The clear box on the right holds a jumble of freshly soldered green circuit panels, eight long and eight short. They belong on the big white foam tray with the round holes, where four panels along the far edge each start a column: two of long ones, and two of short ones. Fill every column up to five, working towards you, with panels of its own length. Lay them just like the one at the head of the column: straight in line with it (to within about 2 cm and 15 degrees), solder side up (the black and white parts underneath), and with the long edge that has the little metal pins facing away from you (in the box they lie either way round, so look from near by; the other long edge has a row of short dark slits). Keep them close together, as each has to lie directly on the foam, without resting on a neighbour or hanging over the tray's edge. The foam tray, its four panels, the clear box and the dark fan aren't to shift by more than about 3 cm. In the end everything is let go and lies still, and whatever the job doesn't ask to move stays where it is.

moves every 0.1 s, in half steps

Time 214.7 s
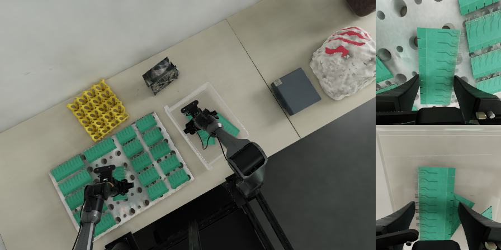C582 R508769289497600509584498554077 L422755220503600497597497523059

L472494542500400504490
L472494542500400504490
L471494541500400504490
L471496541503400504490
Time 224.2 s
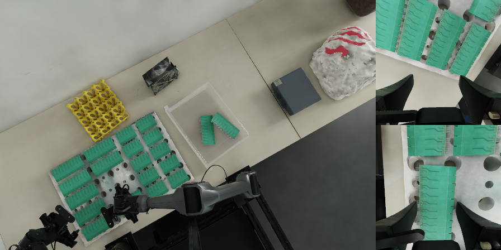C582 R431764199486598487448504585069 L378745183500600499578499437082

hold
R504484502
R508468507
R522458535501504498500 L510502510500502500500
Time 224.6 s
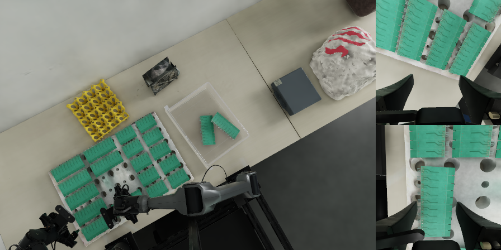C582 R431761200485598487448503585069 L378745184500600499577499437082

R538458564502506496500 L518506521498506499500
R543472608503518495500 L540512540499510497500
R544484643504526493500 L557518554499512497500
R545494659505534491500 L581526565499514497496
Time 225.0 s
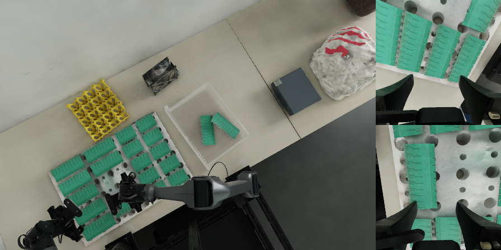C582 R438756216486599490457503590069 L385746190502600497572497431081

R549496659504534493500 L596528571499516497500
R558496653502536492500 L608530566501516498500
R564498649502536492500 L614530558499516497500
R574498643502538492505 L620530543499516497500
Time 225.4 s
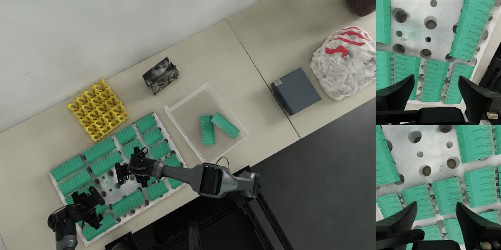C582 R448755241489599494477503597070 L404750200503600496564495423078

R581500638502538492505 L621530533499516497500
R591500632502538492500 L614530517499516497500
R599500627500540491500 L606528506498514499500
R608500619500542491500 L588524498498510499500
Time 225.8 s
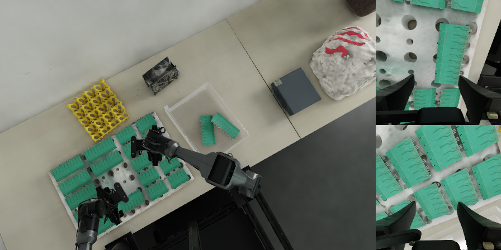C582 R463754262493600497499503600073 L423754203503600494554494416078

R615500611500542491500 L574522495498508499500
R622502601499542490500 L550518496
R628504595499542490500 L534514496498504499500
R635506583499544490500 L520512497
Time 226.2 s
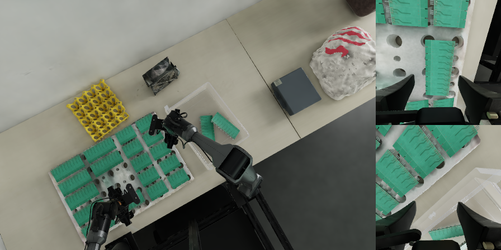C582 R483754278497600498523503597073 L431755202503600494551493414078

R641506575499544490500 L510510499
R645508564498544492500 L503510499
R649508557496544491500 L502510501
R640510545496540491500 L500508500
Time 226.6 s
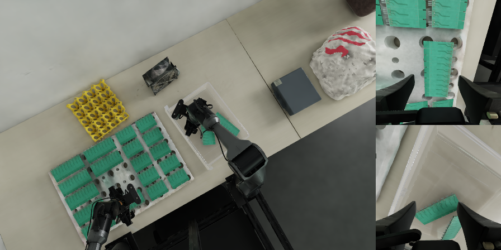C582 R507755289502600497547502588073 L431756202503600493551493414078

R631512536497536494500 L500506500
R611514527497528494500
R595516523497522496500
R567516519497512496500
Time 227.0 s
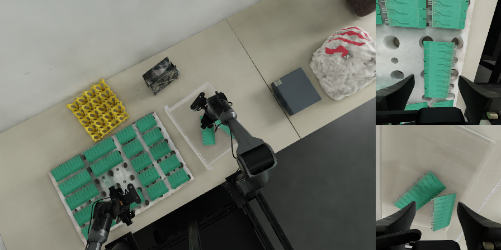C582 R524757293504600495561502579073 L431756202503600493551492414078

R546514516498506499500
R526510510
R514510503
R509508500
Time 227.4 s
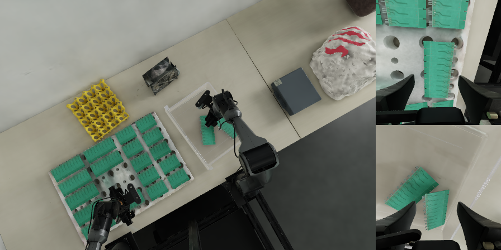C582 R528757295504600496562501578073 L431756202503600493551492414078

R507508499
R505508498
R505508498
R505508498
R504506497
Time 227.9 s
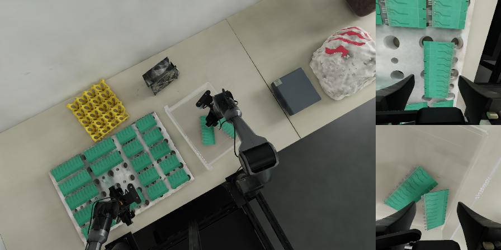C582 R529758295504600495562502578073 L431756202503600493551492414078

R501504498
hold
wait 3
R496510500495500497500 L501516498
R494518499489500494500 L501532498
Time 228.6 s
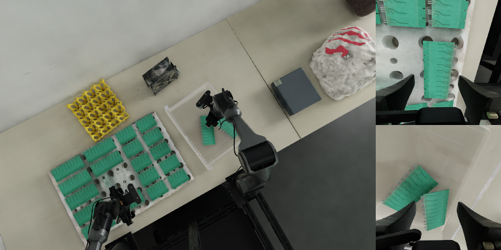C582 R529759295505600493562503578073 L432758201503600493551492414078

R491536500486500492500 L501540498
R490548497485498490500 L503540499
R491550495489498491500 L502530501
R495544497494498494500 L502520501
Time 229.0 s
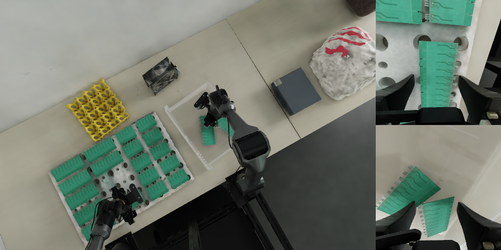C582 R528768294509598484562507578073 L432764201503600492551492415078

R495528502 L501510503
R495518504
R496508503
R498504499
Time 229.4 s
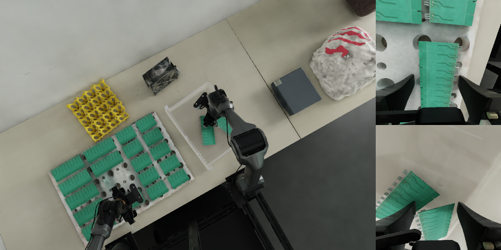C582 R528770295509598485562507578073 L432764201503600493552492415078

R499502497
hold
hold
hold
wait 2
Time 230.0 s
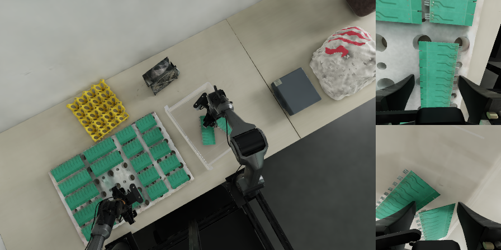C582 R528771294509598485562506578073 L432764201503600493552492415078

hold
hold
hold
L499500502500502500473
L500500500500502500473
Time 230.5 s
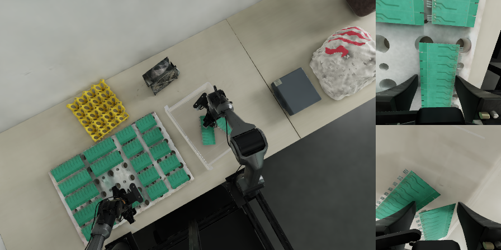C582 R528771294510598485562506578073 L432765202503600494552493415062

L500500496497502501486
L500500496497502501492
L500500496497502501492
L500500496497502501492
R496500498 L499488497497502501460
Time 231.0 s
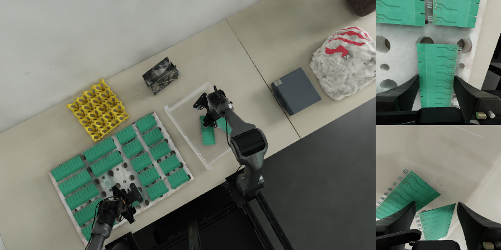C582 R528771294510598485562506578073 L432765202503600494551493414060

R494500494497500501500 L499478497
R493500492497496505500 L494460506499490502490
R492500489499494511500 L489444519504480502490
R494498485500490516500 L484450530504448505490
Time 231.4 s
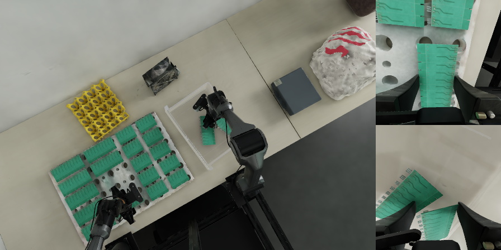C582 R527771293508598485559508580073 L432760202504600491556491417059

R492496486503490520500 L480464532505422507490
R494494483502490522500 L477476533505404507490
R493492480501490523500 L476482535505400507490
R493492480500488525500 L476484535505398507490
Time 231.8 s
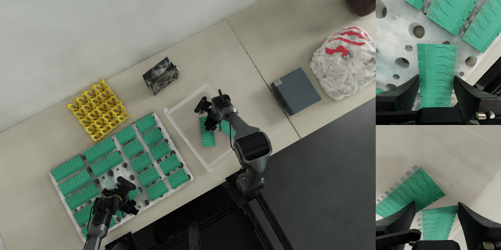C582 R527771291500599487553511584074 L431758205503600493585494448059

R493492480500488525500 L474486534503398506490
R494492481501488523500 L474488534503398506490
R494492481499490522500 L473490533503398506490
R496492482500492521500 L473490533505398507490
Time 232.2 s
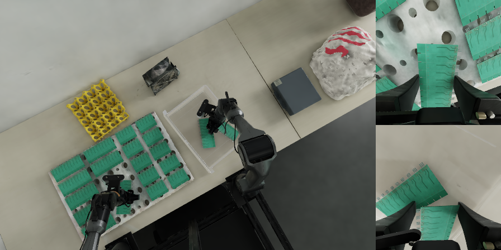C582 R526771289488598487545517588074 L428757210503600495600498508059

R495492484499494518500 L473492533506398506490
R498494487500496512500 L472492535506398506490
R499494490499498506500 L471490536507398504490
R499494493 L471490536509398505490
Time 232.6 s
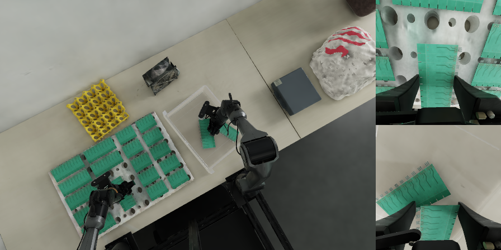C582 R526771287483598487541519589074 L425757213502600496580501560059

R498494495 L471490536509398505490
R498494495 L471492536509396505490
R500494496 L470492538511396504490
R499494497 L468492537511396504490
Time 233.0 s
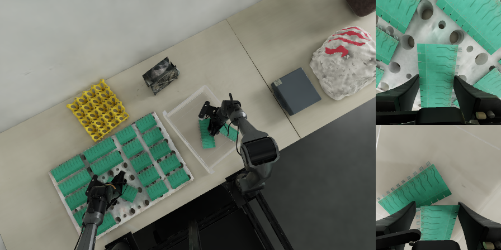C582 R525770287482598487541520589074 L422758217501600497535502594059

L468492537511398504490
L468492537512398502490
L468494537512398502490
L469494535511408501490
